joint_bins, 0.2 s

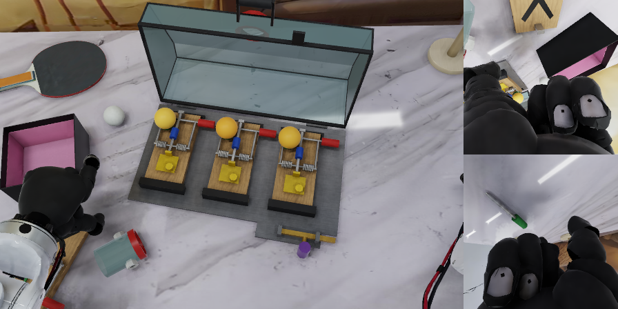R joints -100 -60 79 -98 -49 45 4, 460 -391 74, 43 8 -90, -38 92 -10, 47, tips -65 -102 192, -53 -161 205, -50 -116 104, -25 -109 113, -14 -107 107. L joints 85 -24 -37 -114 51 39 -3, 414 261 88, 34 -14 -93, 93 23 30, 68, tips -41 97 214, -26 175 219, -23 116 122, -2 109 119, 11 106 111. Camera 158 -5 698, 47 4 -88, 2 -100 -4

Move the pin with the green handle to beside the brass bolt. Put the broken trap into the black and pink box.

135 119 139 141 134 130 119 124 128 128 128 128 128 128 128 128 128 128 128 128 128 128 128 140 129 122 120 112 150 133 188 128 128 128 128 128 128 128 128 128 128 128 128 128 128 128
